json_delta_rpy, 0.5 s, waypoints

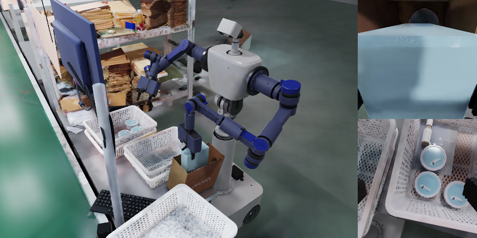R 455 -305 329, 55 16 -82, 28 -96 1, 82. L 467 218 276, -1 1 -100, -3 -100 -1, 60. Camera 1080 1033 1188, -46 -68 -56, -83 56 0

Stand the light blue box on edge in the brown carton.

{"right": {"position": {"x": 1.8, "y": -17.7, "z": -6.3}, "rotation": {"roll": 0.5, "pitch": -0.6, "yaw": -1.3}}, "left": {"position": {"x": 6.4, "y": -3.6, "z": -72.4}, "rotation": {"roll": -0.1, "pitch": -0.3, "yaw": 0.2}, "grip": 0.30}}
